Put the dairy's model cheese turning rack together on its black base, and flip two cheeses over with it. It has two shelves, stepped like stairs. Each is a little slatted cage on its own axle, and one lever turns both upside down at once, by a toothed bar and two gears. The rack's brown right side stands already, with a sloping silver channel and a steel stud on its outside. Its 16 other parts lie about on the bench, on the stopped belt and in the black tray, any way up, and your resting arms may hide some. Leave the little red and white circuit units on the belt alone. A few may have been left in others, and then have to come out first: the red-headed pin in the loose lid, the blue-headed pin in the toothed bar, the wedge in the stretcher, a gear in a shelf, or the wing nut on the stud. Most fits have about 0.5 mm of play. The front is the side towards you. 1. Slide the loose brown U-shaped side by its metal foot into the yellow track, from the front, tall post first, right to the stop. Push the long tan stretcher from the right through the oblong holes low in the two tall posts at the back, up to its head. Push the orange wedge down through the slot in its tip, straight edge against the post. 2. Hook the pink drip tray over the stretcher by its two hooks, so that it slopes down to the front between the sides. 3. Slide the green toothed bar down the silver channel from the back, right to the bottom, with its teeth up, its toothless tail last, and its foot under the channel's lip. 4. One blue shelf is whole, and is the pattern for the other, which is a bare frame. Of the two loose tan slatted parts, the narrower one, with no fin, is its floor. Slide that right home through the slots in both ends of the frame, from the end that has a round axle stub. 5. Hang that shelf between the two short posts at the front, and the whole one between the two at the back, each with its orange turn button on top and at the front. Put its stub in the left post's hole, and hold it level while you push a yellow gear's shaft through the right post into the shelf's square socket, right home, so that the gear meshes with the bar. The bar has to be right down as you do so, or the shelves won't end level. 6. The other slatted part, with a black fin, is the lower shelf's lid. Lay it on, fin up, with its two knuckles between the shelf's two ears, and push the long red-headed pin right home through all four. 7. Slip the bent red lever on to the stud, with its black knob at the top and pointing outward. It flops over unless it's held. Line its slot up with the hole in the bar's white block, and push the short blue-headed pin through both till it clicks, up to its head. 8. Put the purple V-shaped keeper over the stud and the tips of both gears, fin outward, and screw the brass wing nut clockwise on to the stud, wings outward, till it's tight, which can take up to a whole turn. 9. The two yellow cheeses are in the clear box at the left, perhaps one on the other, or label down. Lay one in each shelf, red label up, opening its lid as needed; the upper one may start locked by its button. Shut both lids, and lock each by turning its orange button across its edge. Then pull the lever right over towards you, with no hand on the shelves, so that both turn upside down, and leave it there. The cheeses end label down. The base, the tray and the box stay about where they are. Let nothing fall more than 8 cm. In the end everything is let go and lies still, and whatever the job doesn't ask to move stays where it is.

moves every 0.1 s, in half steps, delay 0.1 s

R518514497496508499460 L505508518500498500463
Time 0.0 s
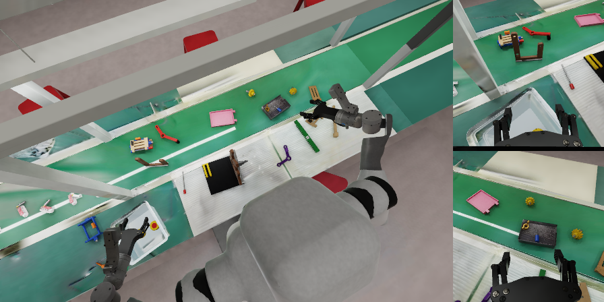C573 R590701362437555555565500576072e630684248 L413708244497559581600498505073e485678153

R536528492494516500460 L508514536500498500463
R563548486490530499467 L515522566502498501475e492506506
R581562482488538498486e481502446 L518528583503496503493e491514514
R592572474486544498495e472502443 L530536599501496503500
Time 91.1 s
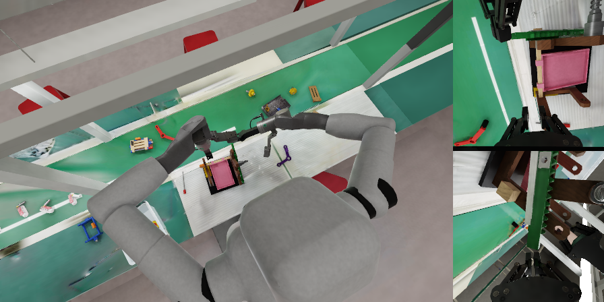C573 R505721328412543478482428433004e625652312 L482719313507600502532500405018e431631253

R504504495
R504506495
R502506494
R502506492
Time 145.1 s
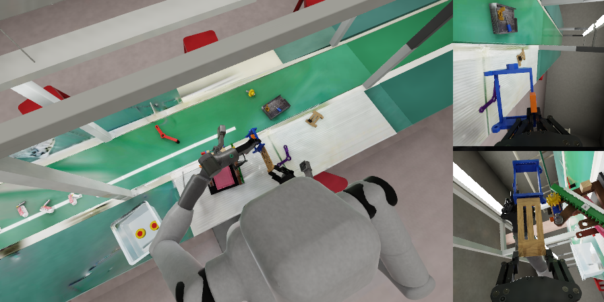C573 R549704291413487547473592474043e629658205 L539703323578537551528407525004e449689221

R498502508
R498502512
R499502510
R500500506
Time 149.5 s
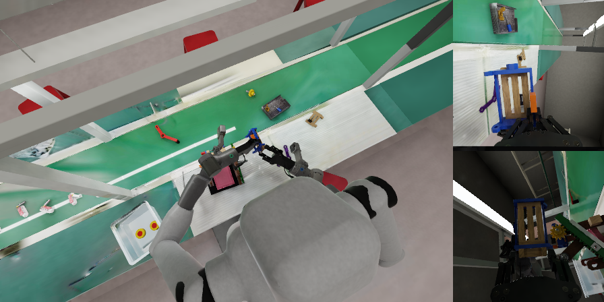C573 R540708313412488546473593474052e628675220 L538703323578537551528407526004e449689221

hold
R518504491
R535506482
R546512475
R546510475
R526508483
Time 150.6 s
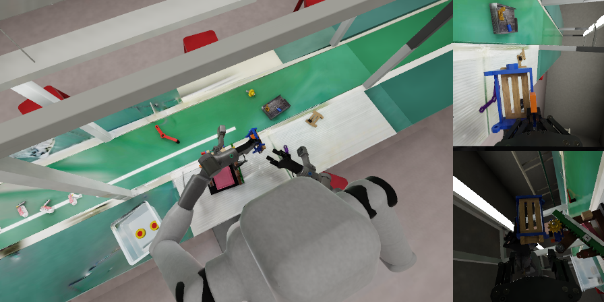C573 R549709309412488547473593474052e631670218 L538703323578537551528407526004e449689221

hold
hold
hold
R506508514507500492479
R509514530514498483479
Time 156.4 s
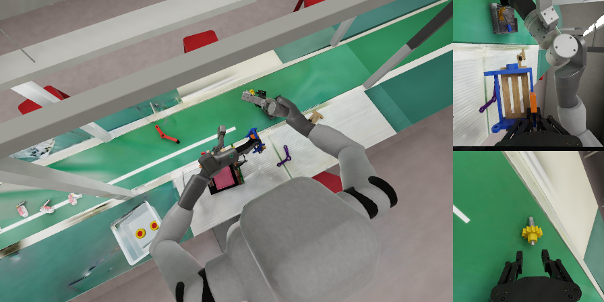C573 R542742403474567570526435571032e613676301 L538703323578537551528407526004e449689221

R491522522
R489526528
R489526528
R487524527
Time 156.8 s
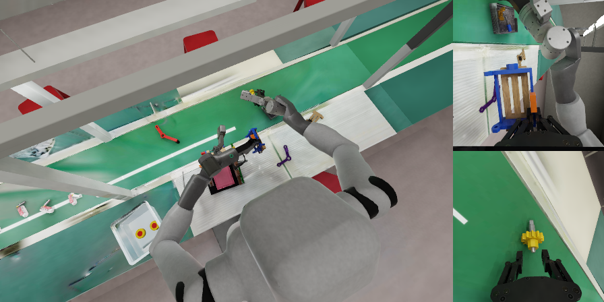C573 R541746407475567570526435571032e608677303 L538703323578537551528407526004e449689221

R490516518
R495508509
R499502504500500500469
R497500501500500500469
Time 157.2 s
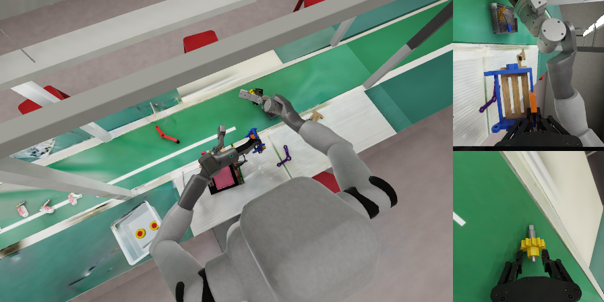C573 R539749410475567570526435571025e604677305 L538703323578537551528407526004e449689221

R496502499500500500482
R499502497500500500484
R500502500500500500484
R500502500500500500484
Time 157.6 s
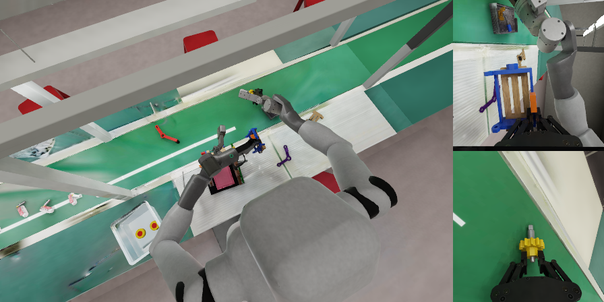C573 R539749411475567570526435571017e604677305 L538703323578537551528407526004e448689221

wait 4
R501480498 L494498494503504509497
R501460498 L489496488509510518497
R501458469492494506490 L481488481517520526497
R500468439486488512490 L474488475521526534497
R503482404480482517490 L465484470525530541497e469472513
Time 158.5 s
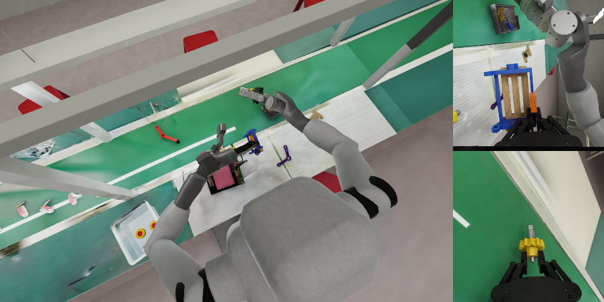C573 R538742406470568567526438574017e610675304 L536702320577544546543411515004e445686223

R502494379473476521490 L461482465526534544497e469468513
R502496368473472521490 L457478463527536542497
R505494370473472519490 L451480462526538544497
R504496367473472519490e565480453 L449488450524540545497
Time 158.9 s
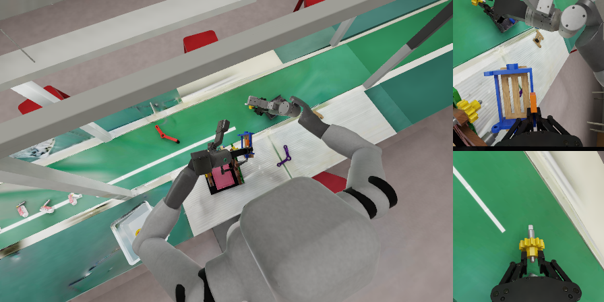C573 R538739382450573547520457588017e626671297 L528699312571560536568428485004e437679225

R504496367476472517490e556482455 L444492445522542545497
R503496365476472517490 L439510428519546540497
R505496365476470517490 L435526414518548535497e441428461
R506494368476470516490 L440534418516550528497e431402459
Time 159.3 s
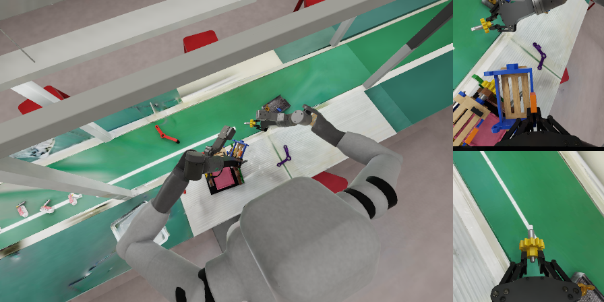C573 R537738355432571521505476597017e638666289 L516700299561575525575455452004e429669224

R506494368476472516490 L437534426517556526497
R504492367478472516490 L441540435519560527497e455406471
R505494365480470517490e522490469 L438548437525566529497e458400472
R500494368480470517490e516500469 L442558446529562528497e468418467
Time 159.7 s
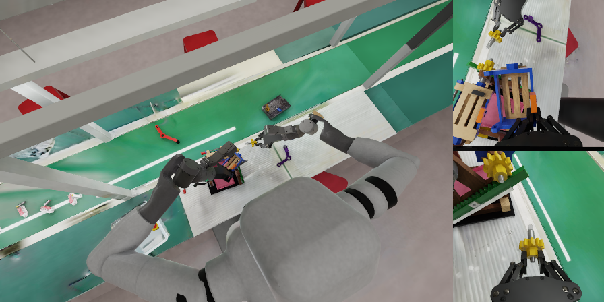C573 R537735328422563494486491599017e644661284 L507706288556581517560474424004e420655218

R497494371480474517490 L449566455531554527497e480448462
R491492388484478516490 L472562468520532517497
R488496404488482513490 L491554482512516508497
R477496440491490508490 L497546491505508504497
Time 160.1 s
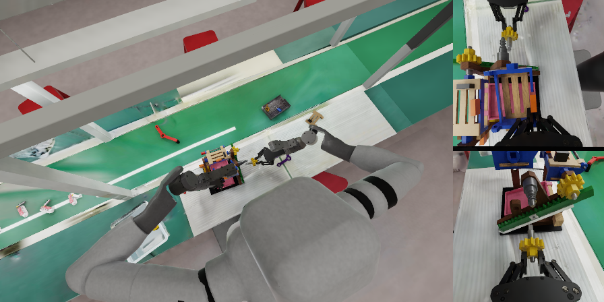C573 R536734304419552474469499595017e646661280 L499718282548586517535499406004e416645212

R468498467495496503490 L498542493
R479498487 L498526499
R491496495 L500510500
hold
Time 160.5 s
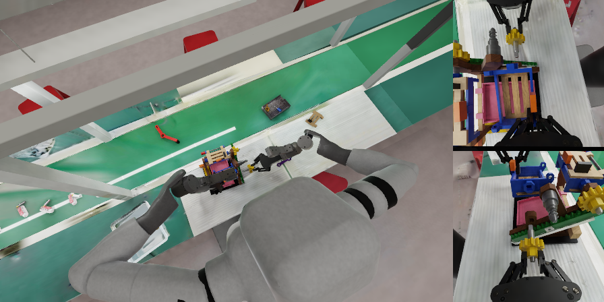C573 R532734298418549470466502594017e645664279 L498724281548586516533500406004e416647212

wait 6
R496502501 L501510498
R492504500 L501520498
R494502498 L501524496499500497497
L501522498
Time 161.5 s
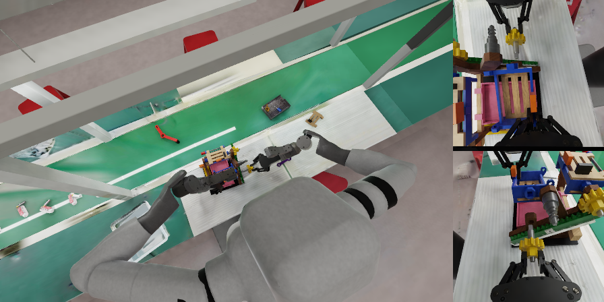C573 R531734298418549469466501594017e644665279 L499727281548586517533500406004e417648212

L499524497
L501524496
L501514496
hold
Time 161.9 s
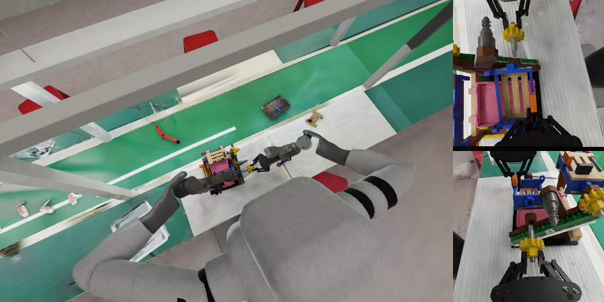C573 R531734298418549470466501594017e644665279 L498731281548586516533499406004e417649213

hold
hold
L498500499499498502497
L494502498499498504497
hold
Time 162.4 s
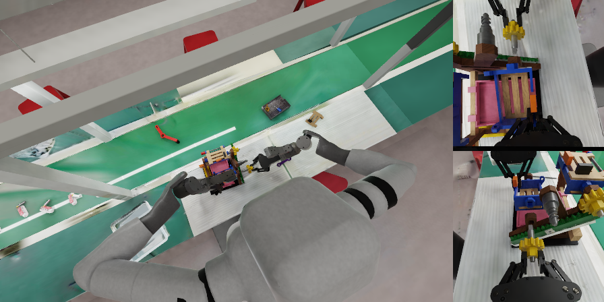C573 R531734298418549470466501594017e644665279 L498732281547587516534499406004e417649213

L501500498498500506497
L499502497497502510497
L501500498497502510497
L501500498495500509497
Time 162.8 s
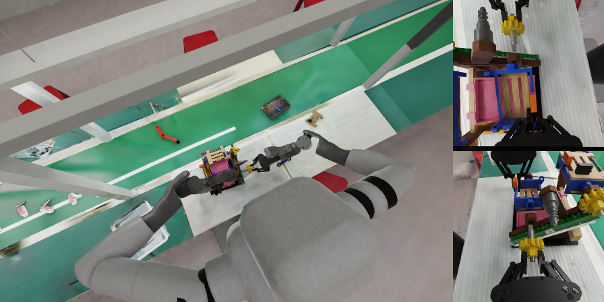C573 R531734298418549470466501594017e644665279 L497733280543589515534499406004e418650215

L501502498495500509497
L500500500500500500497
L500500500500500500497
hold
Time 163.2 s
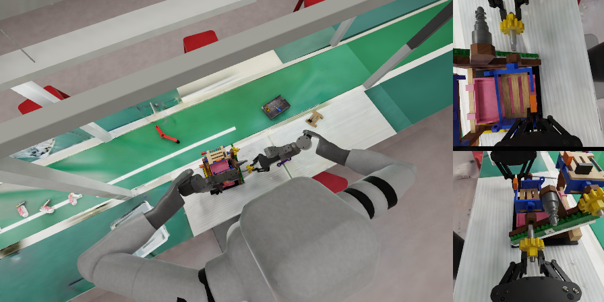C573 R531734298418549470466501594017e644665279 L497733280540591514534499406004e418650217

hold
hold
hold
L500498500501500496497
L502496501502500492497
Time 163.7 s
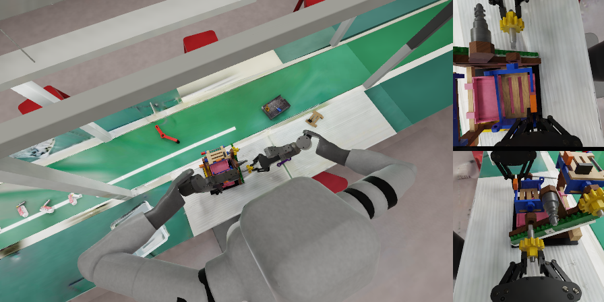C573 R531734298418549470466501594017e644665279 L497733280540591513534499406004e418650217

L498498499502500494497
hold
hold
hold
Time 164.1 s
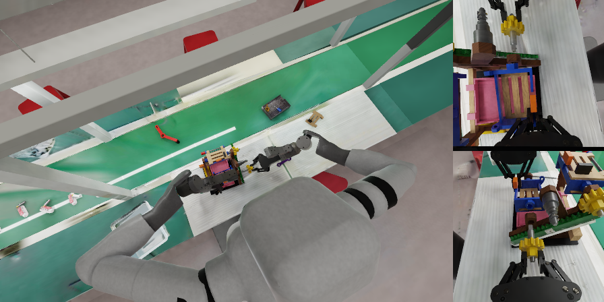C573 R531734298418549470466502594017e644665279 L497733280542589514534499406004e418650216

hold
L498500499499500504497
L498502499498500506497
L500502500498500508497
L500502500498500508497
L500500500500500500497
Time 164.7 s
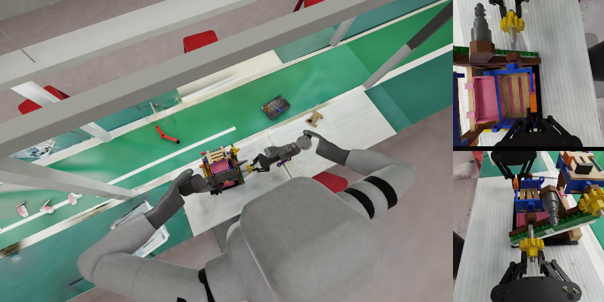C573 R531734298418549470466502594018e644665279 L497733280539591513534499406004e418650217

L500500500500500500497
hold
hold
hold
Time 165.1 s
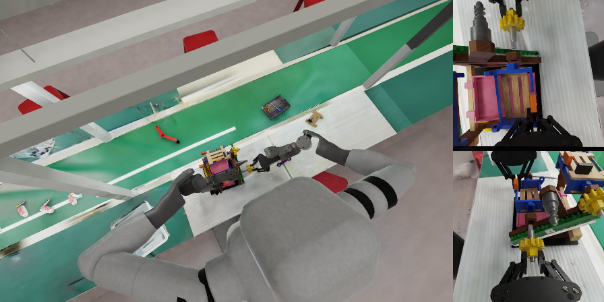C573 R531734298418549470466502594018e644665279 L497733280538592513534499406004e418650218

hold
L500500500499500504497
L500502500498500506497
L502502501498502506497
L500502500498502508497
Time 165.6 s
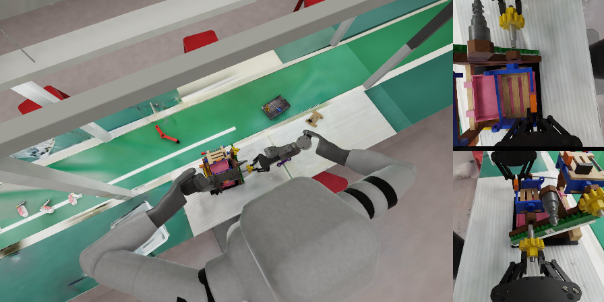C573 R531734298418549470466502594018e644665279 L497734280535593512534499406004e419651220

L500502500498500508497
L500502500498500508497
L502502501498500508497
L502504501498500508497
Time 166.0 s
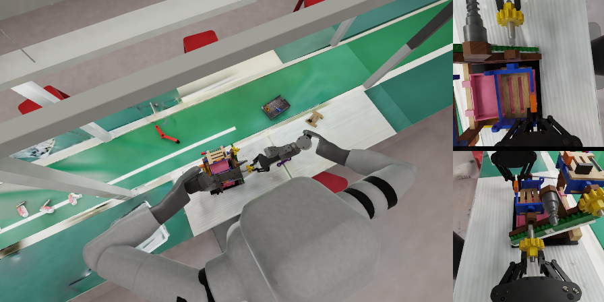C573 R531734298418549470466502594018e644665279 L496734280530595510534499406004e420651223

L500502500498502508497
L500502500498502508497e503488524
L498502499e500484519
L494502500
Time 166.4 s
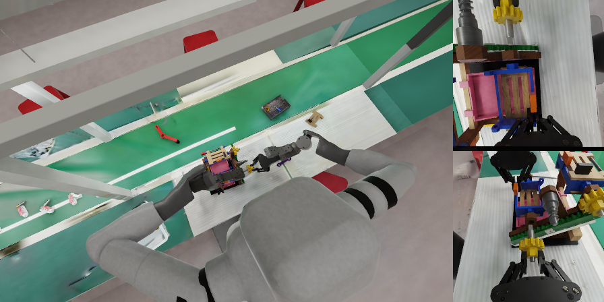C573 R531734298418549470466502594018e644665279 L497735280525596508534499406004e421651227

L494500500
hold
hold
hold
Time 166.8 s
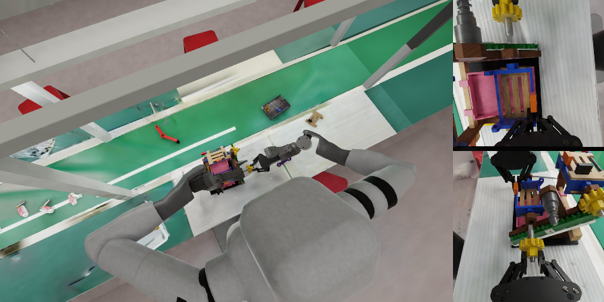C573 R531734298418549470466502594018e644665279 L496735280525597508533499406004e420650228

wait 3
R496500501504500499490
R491502501
R494500498
R496498499
hold
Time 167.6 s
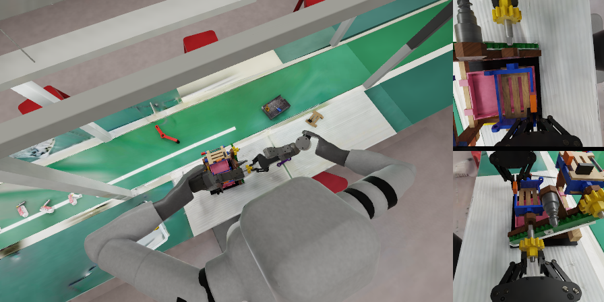C573 R530735298418550471466500594018e644665279 L496735280525597508533499406004e420649228

hold
R494498498502500501508
R492498498
R491498495
R491498495
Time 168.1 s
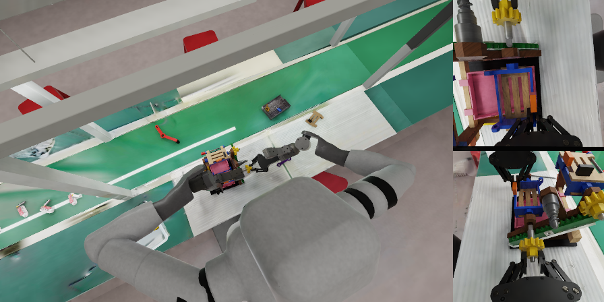C573 R529735298418550471466499594018e644665279 L496735280525597508533499406004e420649228

R489498496
R490498497
R490498497
R500500500
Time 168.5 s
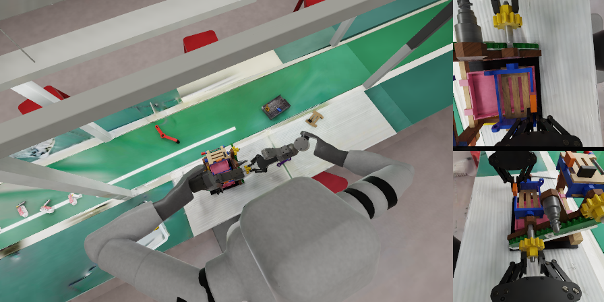C573 R528735297419550471466500594018e643666279 L496735280525597508533499406004e420649228

R500500500
hold
hold
hold
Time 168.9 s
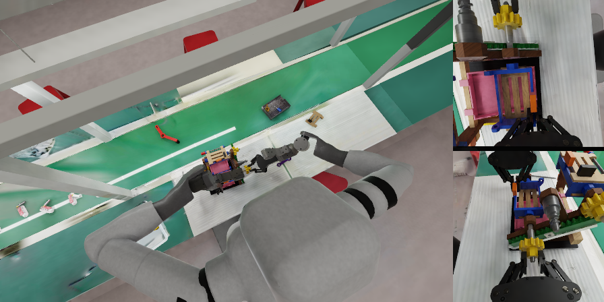C573 R528735297419550471466499594018e643666279 L496735280525597508533499406004e420649228

R497498497501500498500
R493498496500500494500
R490498497
R490498497
R490498497
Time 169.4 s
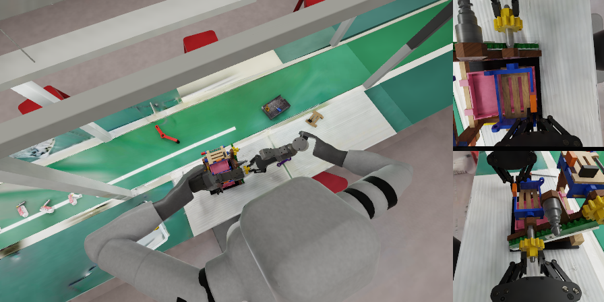C573 R527735297420552471466500594018e643667279 L496735280525597508533499406004e420649228

R490498497
R490498497
R490498497
R490500497
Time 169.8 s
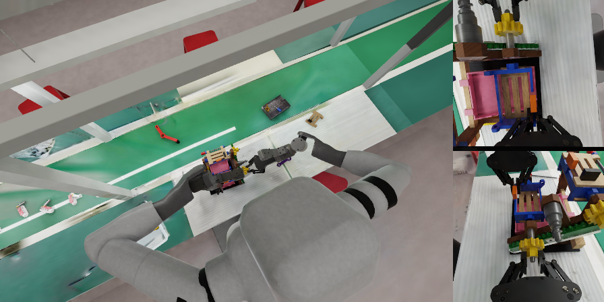C573 R525735296420552471466500594018e642667279 L496735280525597508533499406004e420649228

R490500497
R494500498
hold
hold
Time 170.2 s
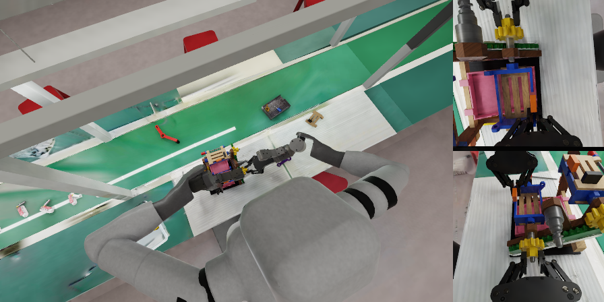C573 R524735296420552471466500594018e642668279 L496735280525597508533499406004e420649228

hold
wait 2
R498498499501500498500
R497498497503500497500
R495498496
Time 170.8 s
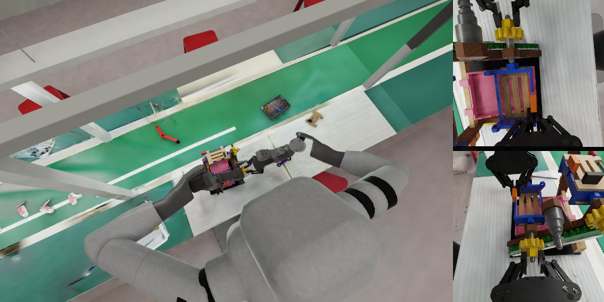C573 R524734295420553471466500594018e642668279 L496735280525597508533499406004e420649228

R495498496
R493498496
R493500496
R491500495
